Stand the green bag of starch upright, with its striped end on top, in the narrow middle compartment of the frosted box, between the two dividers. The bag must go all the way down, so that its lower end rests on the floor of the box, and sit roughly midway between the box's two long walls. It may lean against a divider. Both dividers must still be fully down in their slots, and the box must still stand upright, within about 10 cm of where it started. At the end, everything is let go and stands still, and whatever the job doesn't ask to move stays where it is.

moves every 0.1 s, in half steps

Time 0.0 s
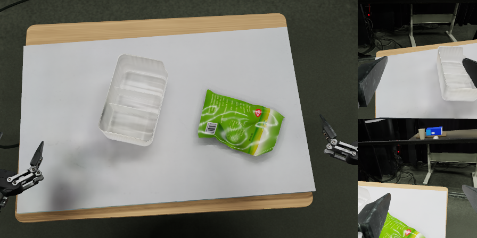C572 R583705324466527590594500535089e606717170 L422710310521531593598498479088e419715155

R494524494495504514494
R489548485490508529494
R485564481485510537491e469490459
R485566481485510535494e485478459
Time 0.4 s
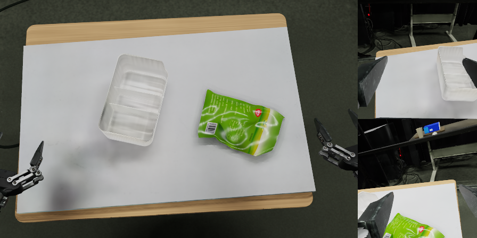C572 R581712322466526590593520529081e600718166 L422710310521531593598498479088e419715155

R484572479483508533491
R484572479483510535493
R485568481485512535490e482484470
R483566481485510535493e498474470
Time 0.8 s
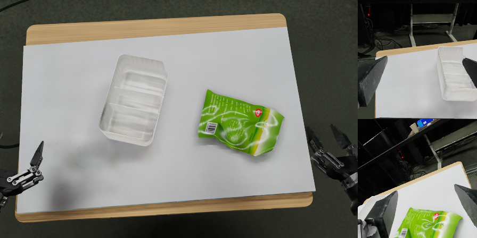C572 R578723319466525591588542521073e595716160 L422710310521531593598498479088e419715155

R482574476483508535491
R486570479483510535494
R487568481485510535491e497484482
R485566481485510535493e515476483
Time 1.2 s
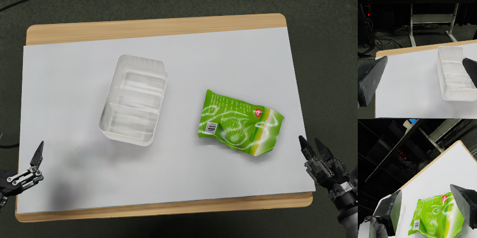C572 R575736315465526590574567509062e592713156 L422710310521531593598498479088e419715155

R482576476483508533490
R482570478485508533493
R485566481485510535491e505488492
R485566481485510535494e521484494
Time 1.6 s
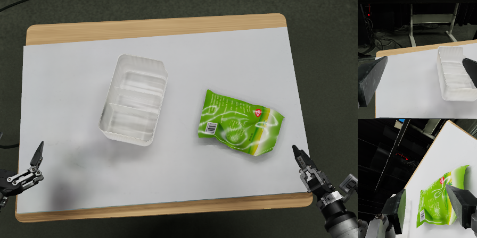C572 R572748311465526590555583498051e591712154 L422710310521531593598498479088e419715155

R482572476483508533491
R482572478483508535493
R485570493485510533493e509508511
R488564505490508529500e522510522
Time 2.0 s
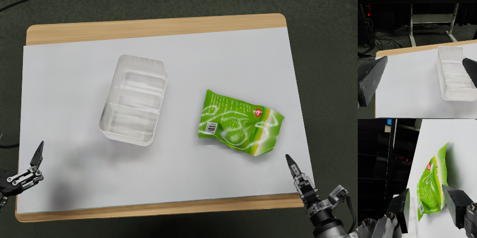C572 R569761309465526590533593486043e592712154 L422710310521531593598498479088e419715155

R486554505490504519500
R491542509493504513500
R493532513495504514500e514512521
R493530513495502512500e524508522
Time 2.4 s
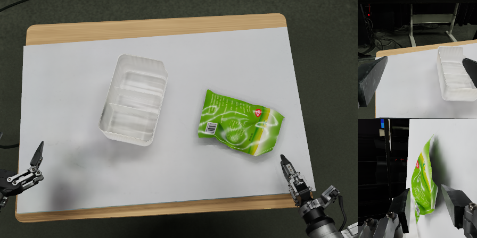C572 R568768310465526590523595481042e594714158 L422710310521531593598498479088e419715155

R493526509497500508500
R495520508498502506500
R498518506498502506500
R495514508498502506500e517502513
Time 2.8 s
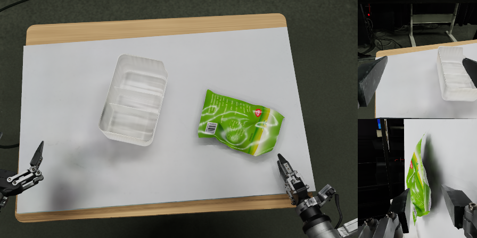C572 R567772312464527590519596479042e595716160 L422710310521531593598498479088e419715155

R497514508498502506500e521502514
R494516506498500504500
R498512504
R500504502
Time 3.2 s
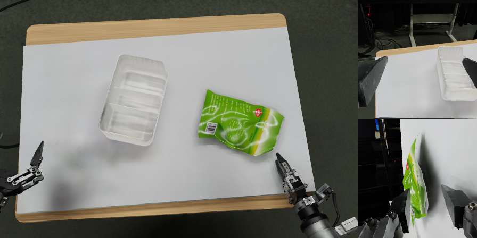C572 R566775313464527589516596477042e597717162 L422710310521531593598498479088e419715155

hold
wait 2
R490500527
R480502549
R480496549502500502500
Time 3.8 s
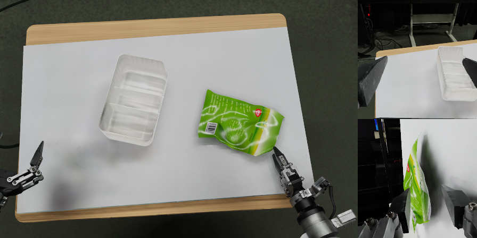C572 R565775317465527589516596477042e597719165 L422710310521531593598498479088e419715155

R483498541
R487502533e508516531
R487498531e512512529
R488500523
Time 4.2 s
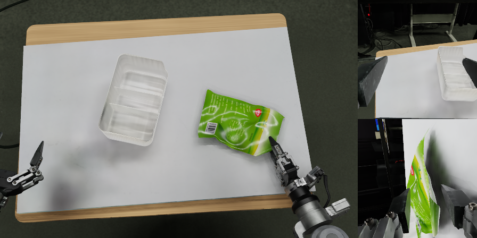C572 R562775325464526590515596477042e597723171 L422710310521531593598498479088e419715155

R490500519
R493502515
R495500514
R495502514
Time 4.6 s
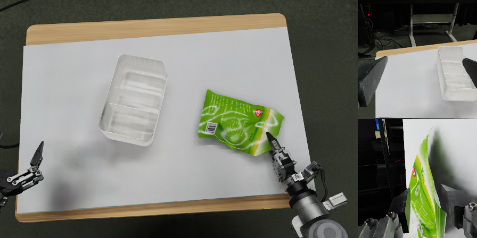C572 R560775328464526590515596478042e597725174 L422710310521531593598498479088e419715155

R495502514
R495502512e509504515
R497500508500500502460e509500509
R498502502500498500460
